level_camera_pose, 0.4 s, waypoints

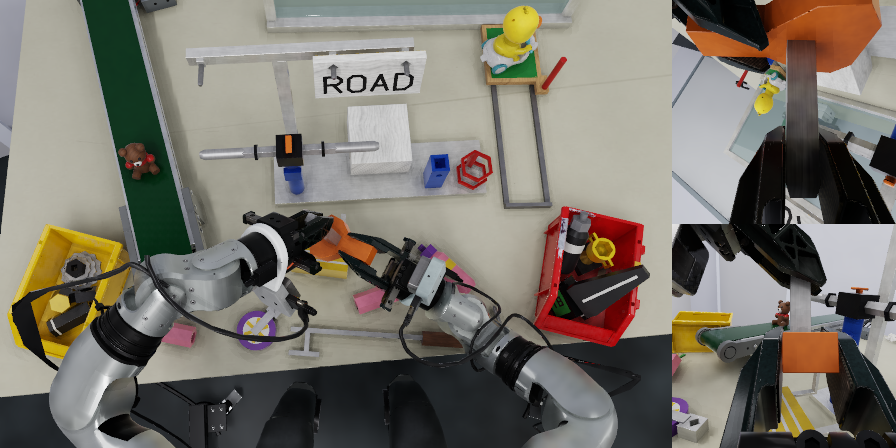R 19 681 170, -85 -33 42, 46 -8 88, 22. L -18 646 195, 62 58 54, -79 43 44, 14. Camera 821, 0 96 28, 100 0 0
R505670293415467542546492588022 L495662299562558554421543544014

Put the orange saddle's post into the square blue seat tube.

R505670293415467542546492588012 L496662299562558553422544544028
